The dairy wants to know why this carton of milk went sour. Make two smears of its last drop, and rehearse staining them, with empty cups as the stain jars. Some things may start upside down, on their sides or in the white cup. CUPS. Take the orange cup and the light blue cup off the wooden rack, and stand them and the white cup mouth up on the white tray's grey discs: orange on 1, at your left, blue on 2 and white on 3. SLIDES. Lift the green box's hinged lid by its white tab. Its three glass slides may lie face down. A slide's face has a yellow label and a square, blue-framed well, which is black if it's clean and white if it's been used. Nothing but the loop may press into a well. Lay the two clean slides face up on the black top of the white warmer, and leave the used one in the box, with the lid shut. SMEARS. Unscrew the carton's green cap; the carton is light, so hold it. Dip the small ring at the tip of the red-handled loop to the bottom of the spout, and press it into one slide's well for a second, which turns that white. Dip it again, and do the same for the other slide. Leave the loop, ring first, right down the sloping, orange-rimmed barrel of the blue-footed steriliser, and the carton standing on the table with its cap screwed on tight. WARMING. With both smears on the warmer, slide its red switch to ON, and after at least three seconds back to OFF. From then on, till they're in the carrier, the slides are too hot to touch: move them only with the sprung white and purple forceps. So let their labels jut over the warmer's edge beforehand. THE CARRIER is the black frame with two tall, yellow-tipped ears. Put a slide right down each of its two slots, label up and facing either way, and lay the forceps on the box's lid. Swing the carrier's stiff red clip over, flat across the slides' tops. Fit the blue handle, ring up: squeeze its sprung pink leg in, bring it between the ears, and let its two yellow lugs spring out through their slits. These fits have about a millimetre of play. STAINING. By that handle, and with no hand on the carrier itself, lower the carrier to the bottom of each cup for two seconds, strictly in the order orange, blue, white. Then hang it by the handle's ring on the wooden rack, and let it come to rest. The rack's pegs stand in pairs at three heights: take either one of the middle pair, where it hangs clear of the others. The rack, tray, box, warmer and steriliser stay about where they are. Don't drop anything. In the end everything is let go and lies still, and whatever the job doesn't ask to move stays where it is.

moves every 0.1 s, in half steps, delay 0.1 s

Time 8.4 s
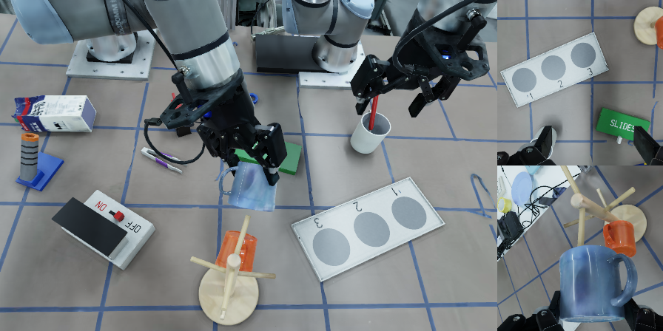C559 R513617312539585464426552543068 L566606339500600496400500498088

hold
R500500500
R498500510497494503490
R497498525491486505490
R493494545485476511490
R490490563479466515490
R487490581473456519490
R483490598469446524490
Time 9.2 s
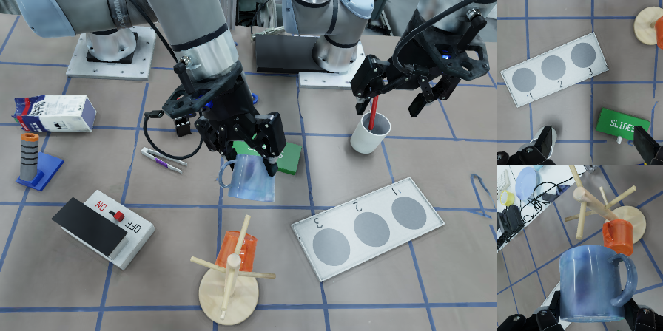C559 R512616317539584463421551534068 L566606339500600496400500498088

R481492613466440527490
R476496626462434530490
R472500635459430533490
R469506643456426534490
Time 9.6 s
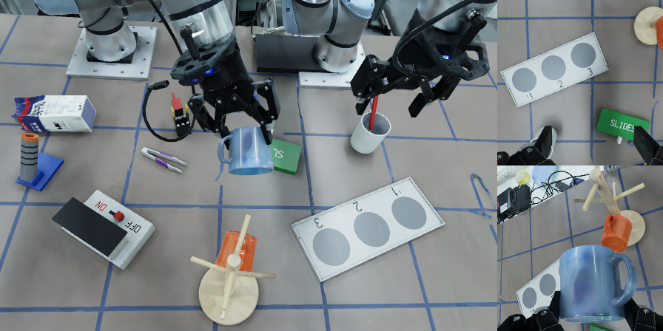C559 R509615332539583461410543503068 L566606339500600496400500498088

R466510646456424536490
R465516648455424538490
R462520644455426538490
R462524640456430536490
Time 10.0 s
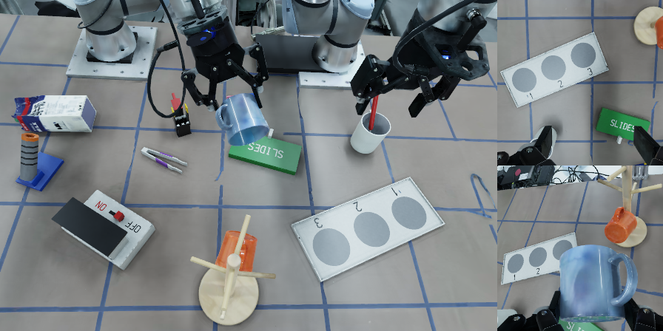C559 R506616347539582458409529471068 L566606339500600496400500498088

R463528632458434535490
R465528622462440532490
R467528610465446529490
R471526594471454525490
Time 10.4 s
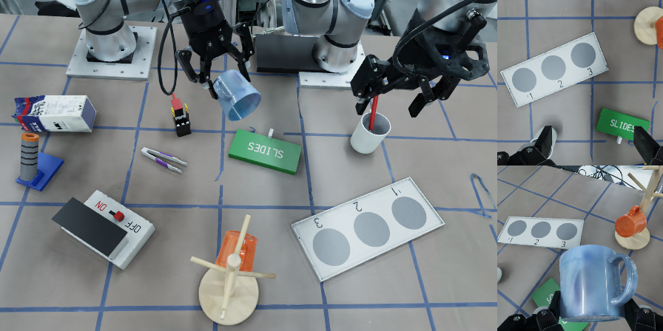C559 R502619363540580455418509444068 L566606339500600496400500498088

R476522577477462521490
R482518555483472517490
R488512536489482511490
R492508520493490506490
